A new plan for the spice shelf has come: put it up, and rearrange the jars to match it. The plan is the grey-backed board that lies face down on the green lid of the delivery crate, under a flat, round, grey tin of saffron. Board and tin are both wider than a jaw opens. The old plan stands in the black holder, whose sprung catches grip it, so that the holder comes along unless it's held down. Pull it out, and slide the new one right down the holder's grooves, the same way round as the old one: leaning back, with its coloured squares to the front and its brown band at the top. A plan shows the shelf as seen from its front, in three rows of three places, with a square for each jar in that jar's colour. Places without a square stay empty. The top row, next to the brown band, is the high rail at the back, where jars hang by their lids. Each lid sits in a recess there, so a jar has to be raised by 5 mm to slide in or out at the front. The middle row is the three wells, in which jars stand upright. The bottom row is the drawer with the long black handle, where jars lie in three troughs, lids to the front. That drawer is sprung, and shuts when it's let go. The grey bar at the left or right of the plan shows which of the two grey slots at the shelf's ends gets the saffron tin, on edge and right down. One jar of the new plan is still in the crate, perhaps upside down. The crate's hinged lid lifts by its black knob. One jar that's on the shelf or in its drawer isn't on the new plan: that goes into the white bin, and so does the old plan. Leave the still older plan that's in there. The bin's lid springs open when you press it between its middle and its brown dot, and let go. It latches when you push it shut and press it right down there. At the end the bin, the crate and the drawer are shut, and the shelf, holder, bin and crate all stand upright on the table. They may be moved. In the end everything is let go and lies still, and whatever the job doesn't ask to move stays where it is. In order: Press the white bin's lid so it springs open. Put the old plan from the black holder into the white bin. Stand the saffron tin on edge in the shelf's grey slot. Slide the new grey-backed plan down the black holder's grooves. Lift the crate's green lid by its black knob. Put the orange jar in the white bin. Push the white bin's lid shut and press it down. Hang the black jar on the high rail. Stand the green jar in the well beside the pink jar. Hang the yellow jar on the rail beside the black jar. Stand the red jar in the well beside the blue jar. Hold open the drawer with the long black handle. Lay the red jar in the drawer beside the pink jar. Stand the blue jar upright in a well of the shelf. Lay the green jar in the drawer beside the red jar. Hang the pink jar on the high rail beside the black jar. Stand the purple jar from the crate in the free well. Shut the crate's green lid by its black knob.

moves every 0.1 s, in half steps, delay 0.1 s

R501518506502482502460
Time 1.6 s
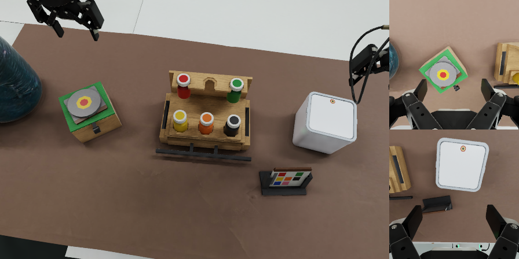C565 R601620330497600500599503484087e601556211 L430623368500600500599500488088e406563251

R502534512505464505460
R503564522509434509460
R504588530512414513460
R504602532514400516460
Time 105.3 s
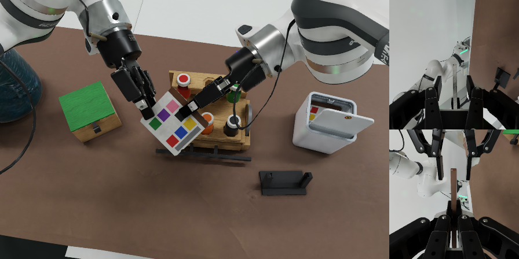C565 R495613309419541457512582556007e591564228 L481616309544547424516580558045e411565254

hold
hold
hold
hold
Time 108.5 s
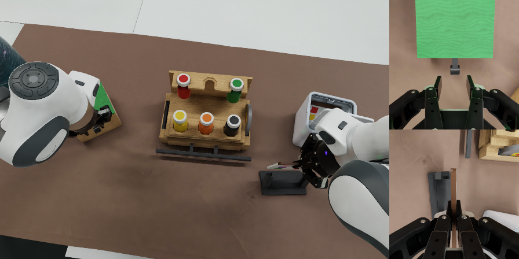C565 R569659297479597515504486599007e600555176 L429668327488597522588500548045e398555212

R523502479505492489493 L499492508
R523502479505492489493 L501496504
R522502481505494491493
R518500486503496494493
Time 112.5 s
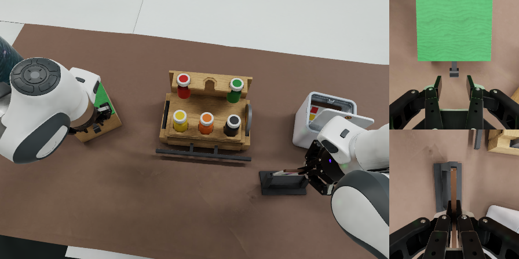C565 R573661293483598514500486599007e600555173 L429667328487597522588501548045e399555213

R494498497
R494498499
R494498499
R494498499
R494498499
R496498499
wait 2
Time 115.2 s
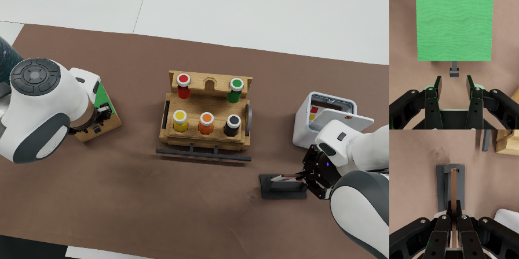C565 R572663290481598508501492600007e600555175 L429667328487597522588501548045e399555213

R504514528471498496493
R506516529471498496493
R510516531471498494493
R514516532471498494493
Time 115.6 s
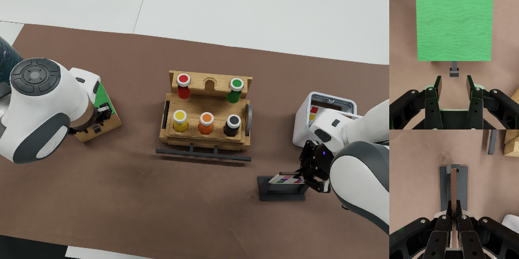C565 R570663291479598495500505600007e600554184 L429667328487597522588501548045e399555213

R518516532471498492493
R520518532470498490493
R522518531470498490493
R522524527477498491493
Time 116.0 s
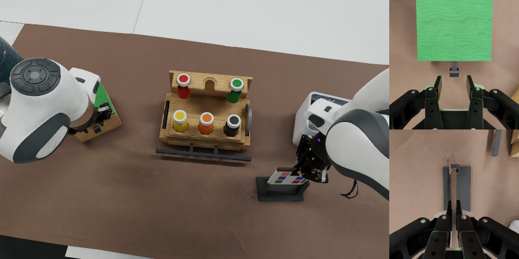C565 R569663293478596481500519598007e599554195 L429667328487597522588501548045e399555213

R523528521485498490493
R524526517491498489493
R526520511494498489493
R525514509497498490493
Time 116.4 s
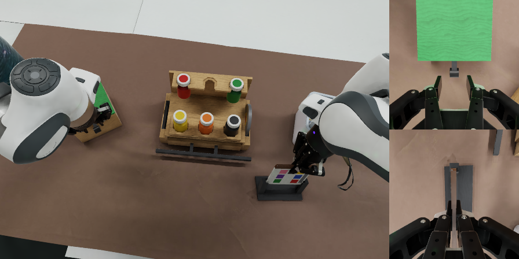C565 R569665295478594474500526596007e599555202 L429667328487597522588501548045e399555213

R525510509499496490493
R525510509499496490493
R525510509499496490493
R519510508497498492493
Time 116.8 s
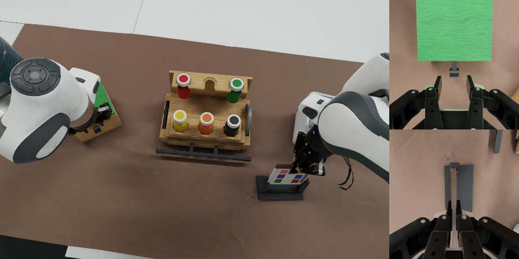C565 R570666295480594474500526596007e599555203 L429667328487597522588501548045e399555213

R513508506
R504506503
R500504502
hold
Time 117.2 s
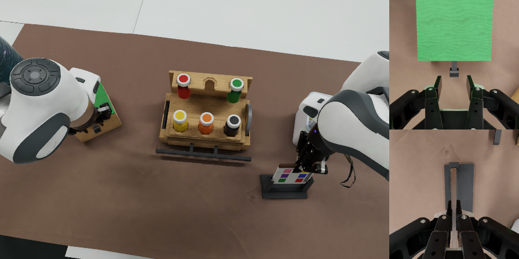C565 R572667296482595473500528596007e599555205 L429667328487597522588501548045e399555213

hold
R498498498
hold
hold
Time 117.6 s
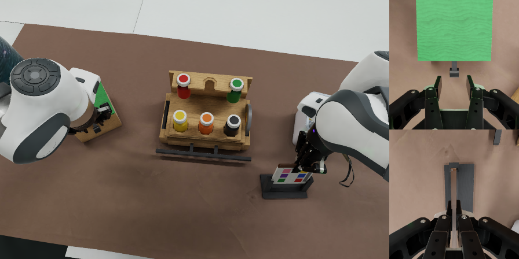C565 R572667296483595472500528596007e598555206 L429667328487597522588501548045e399555213

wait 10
R499506496
R499512494
R499520492
R499528490
R499534490
R499536492
R499538492
R497538492
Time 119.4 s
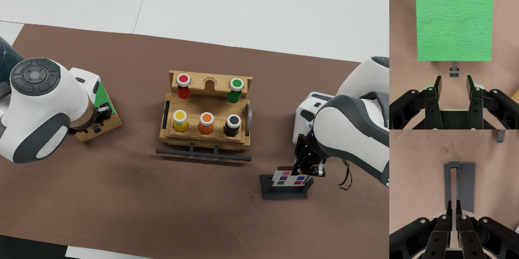C565 R572670295483595472501528596007e598555205 L429667328487597522588501548045e399555213

R497540494
R495540495
R496534497
R495538495
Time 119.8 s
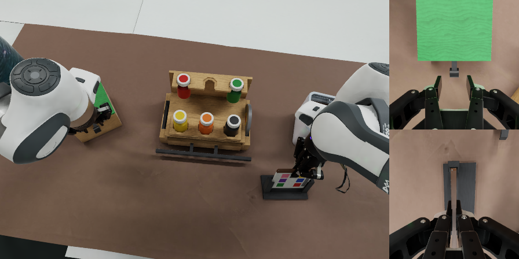C565 R573672294483595473501528596007e598555206 L429667328487597522588501548045e399555213

R495540495
R496540497
R494540497
R494540497
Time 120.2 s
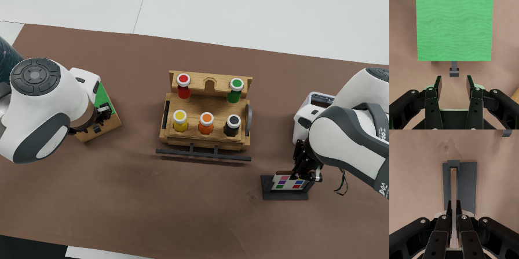C565 R573675293484595473501528596007e598555206 L429667328487597522588501548044e399555213

R494538497
R494532499
R494530499
R494530499
R494530499
R494530499
R494530499
R494530499
R494530499
R495536495
R497540492
R497542492
R498548488
R500552486
R500554486
R500554486
R500554486
R500554486
R500554486
R500554486
R500554486
R500554486
R500554486
R501540490500498502540 L498514502
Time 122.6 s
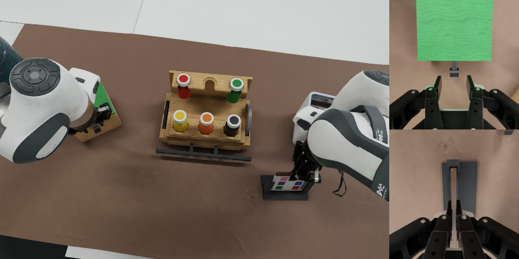C565 R573676293484595473501528596007e598555206 L429667328487597522588501548045e399555213

R499528492500498502540 L497528506
R499514496500500502540 L495542511
R498492502500500500540 L494552517
R495484509500498502529 L491558521
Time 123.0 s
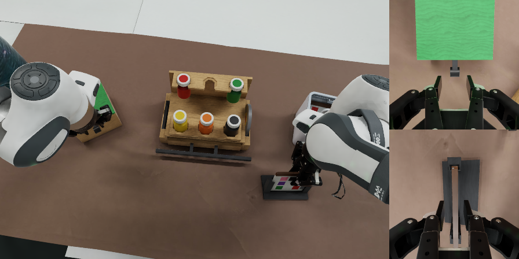C565 R573678292484595473502528596036e598555206 L429669327488597522588500548045e399555213

R495484509500498502516 L489564528
R500462512 L489550528
R504438518 L489536526
R504408528500504500500 L489522524501500506500
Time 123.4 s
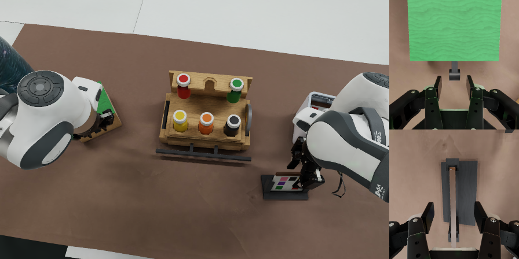C565 R573676293484595473501528596058e598555206 L429676328490597521587499549044e400555217

R505386536499512496500 L489514522503502506500
R470396548500540488500 L489510522503502506500
R437414557501566480500 L490510519
R405436561501582474500 L496510515
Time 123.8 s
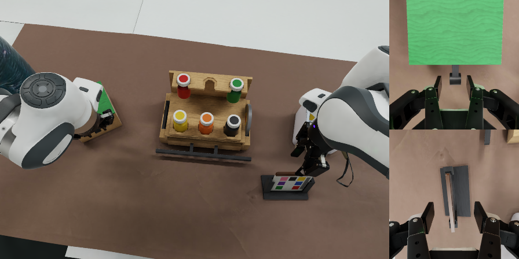C565 R570663299482595476514527595058e598555205 L428677329489597523588499548045e400555219

R387452561498590470500 L502506512
R380464568500592470500 L505502507
R377476579500596472500 L504498503
R376488587501598476500
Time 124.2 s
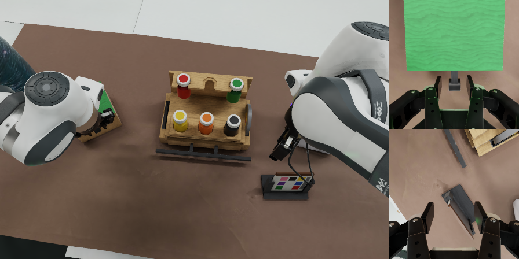C565 R554654306487598484560520577058e595556207 L428678331488597522588500548044e401555221

R377496591503598477500 L500496498
R375506595504598481500 L497498496
R373512593506598483500 L497498496
R373516593508598485500 L497498496
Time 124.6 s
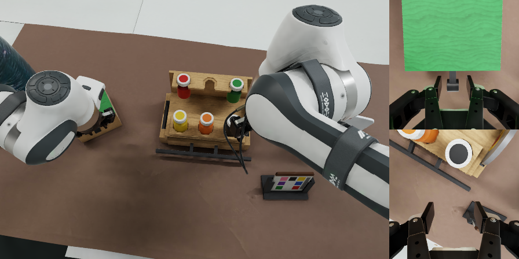C565 R535652316492599492593510535058e591559216 L428678331488597523588500548045e401555222

R373518591508598485500 L497498496
R388516583508584487500 L499498496
R403514575506572487500 L499498496
R441512556503546492500 L499498496
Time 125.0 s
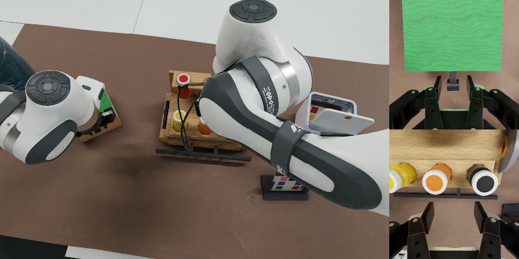C565 R517654326497600499599503487058e584565227 L428678331488597523588500548044e401555222

R471506540501526494500 L499498496
R494502529501512494500 L497498496
R503498520501506494500 L497498496
R504496514501502494500 L497498496
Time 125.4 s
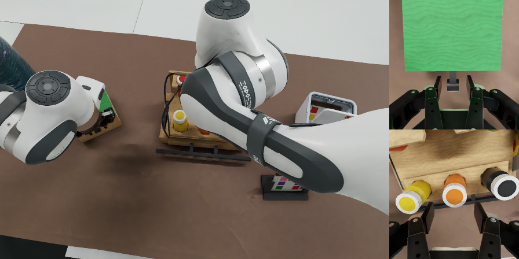C565 R511656330498600500596502473058e580569233 L428678331488597523588500548044e401555222

R501498510 L497498496
R499500508 L497498496
R497504506 L497498496
R497504504 L499498496
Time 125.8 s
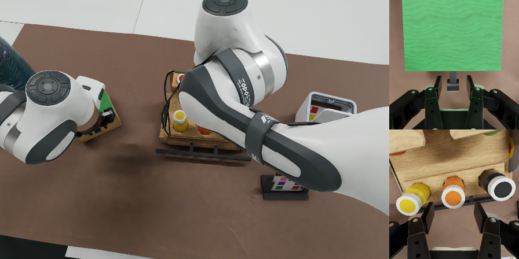C565 R512655331500600500596500472058e579570233 L428678331488597522588500548044e401555221

R499504504 L499498496
L499498496
L499498496
R502496498
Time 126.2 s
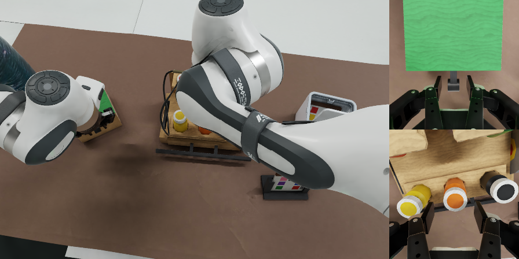C565 R511656332500600500596500472058e578571234 L428678331487597522588500548044e401555221

R502496498
R502498498
R502498498
R502498498
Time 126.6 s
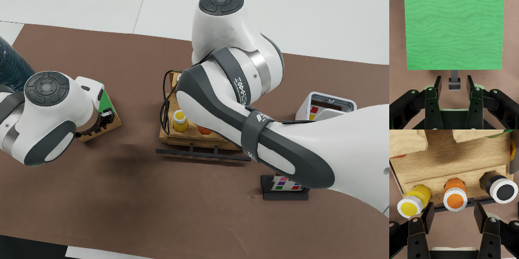C565 R511656332500600500596500472058e578571234 L427678331487597523588500548044e401555221

R502498498
R502498498
R502498498
R502498498
R501498496
R502498498
R502498498
R502498498
R501498496 L500500502500500500460
R501498496 L500500502500500500460
L500500502500500500460
L500500502500500500473
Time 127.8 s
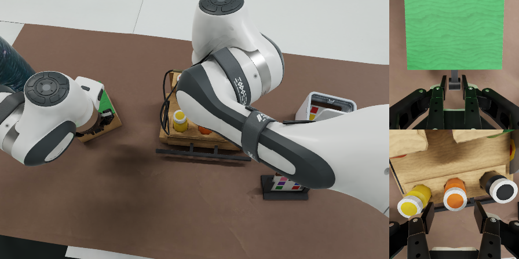C565 R511655332500600500596500472058e578571234 L427678331487597523588500548023e401555221

L500500502500500500482
R502502498 L500502502500500500482
R502504498 L500502502500500500482
R502504498 L500500502
R502502498 L500500502
L500500502
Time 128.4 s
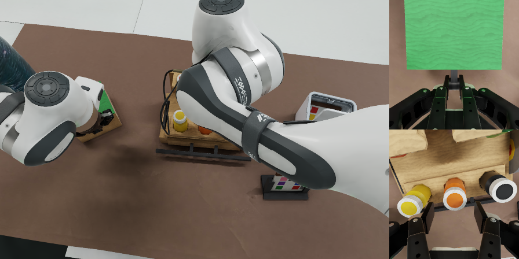C565 R511655332500600500596500472058e578570234 L427678331487597523588500548019e401555220

L500500502
L500474502
L500446502
L497416508
L494394513
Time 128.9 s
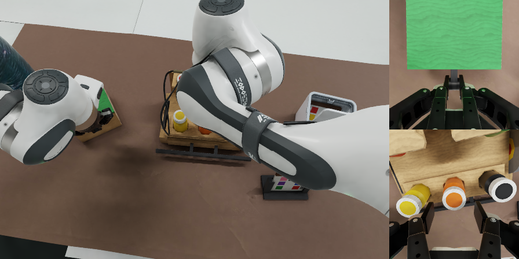C565 R512655332501600500596500472058e578570234 L427675331487596523588501548019e401555219

L490388519
L487390524
L482400535
L479410541496502497490
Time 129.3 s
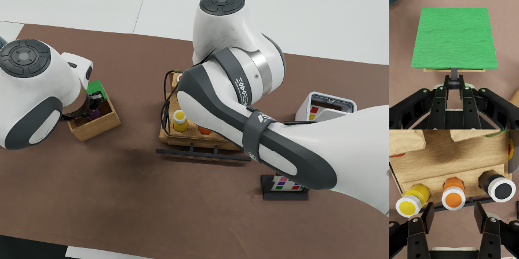C565 R512655332501600500596500472058e578570233 L425659335485596524587501549019e399555213

L476420551495502495490
L474426560495502495490
L469438571495504495490
L466446583493504495490
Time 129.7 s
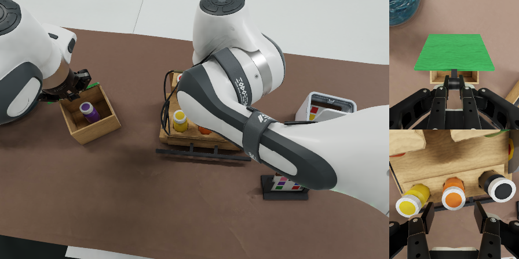C565 R512655332501600500596500472058e578570233 L420645342485596525587501549019e398555213

L466460593493502495490
L465470601494502497490
L465482605496502497490
L467488605496504497490
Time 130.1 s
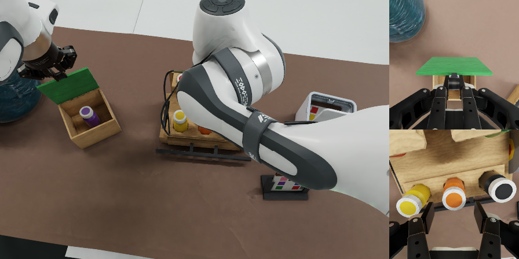C565 R512655332500600500596500472058e578570234 L413638353485596524587501550019e399555220

L474496592496504497490
L480500579495504495490
L485504569495504495490
L486504564497504494490
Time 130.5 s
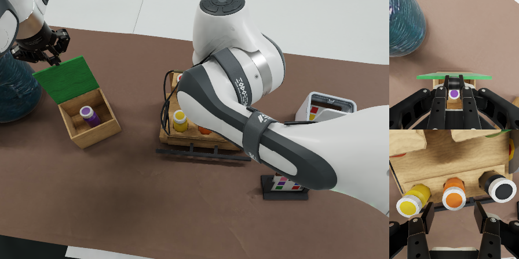C565 R512655332500600500596500472058e578570234 L407637364485596524587501550019e400556230

L486506562497504496490
L484506563
L491504552
L497502539497504496490
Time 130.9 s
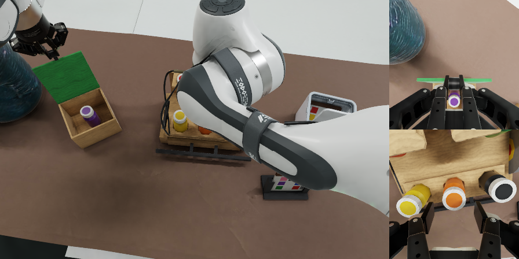C565 R512655332500600500596500472058e578570234 L404638370485596523587502550019e401557236

L502498528499504496490
L503498522499504496490
L502500518499504496490
L502500518499504496490
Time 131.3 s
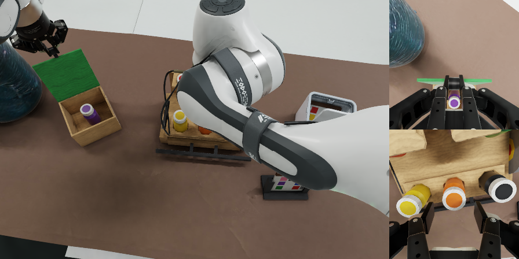C565 R512655332500600500596500472058e578570234 L404638372485596523587502549019e402558238

L502500516
L502500514
L501500508
L503498504
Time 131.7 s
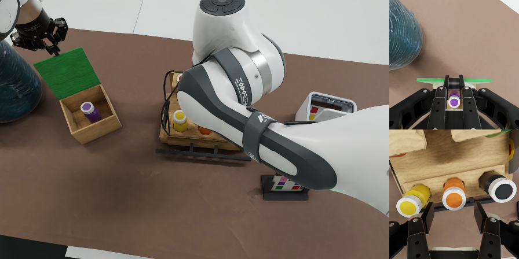C565 R512655332500600500596500472058e578570234 L404638374487596523588501548019e402558240

hold
hold
hold
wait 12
R500516500 L499500496500500500526
